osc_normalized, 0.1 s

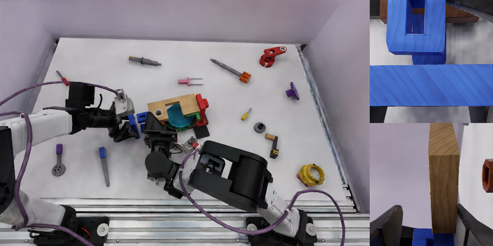R 323 88 99, 100 -4 1, 0 -1 -100, 39. L 321 157 51, 24 -82 -53, -96 -28 -1, 60. Camera -2 3 704, 46 -3 -89, 0 -100 3

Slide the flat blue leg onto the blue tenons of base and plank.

[0.003, -0.004, 0.004, 0.000, 0.000, 0.000, 0.08, 0.000, 0.000, 0.000, 0.000, 0.000, 0.000, 0.57]
